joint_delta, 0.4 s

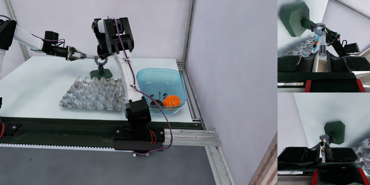R joints 27 127 115 -50 16 107, 502 -63 122, 53 -4 -84, -84 -12 -53, 12. L joints -12 124 83 9 60 -79, 452 43 148, 24 -94 -26, 35 -16 92, 24. Camera -552 -333 565, 84 5 -55, 5 -100 0

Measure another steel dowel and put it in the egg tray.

R509354380428512471488 L503518511536479481476
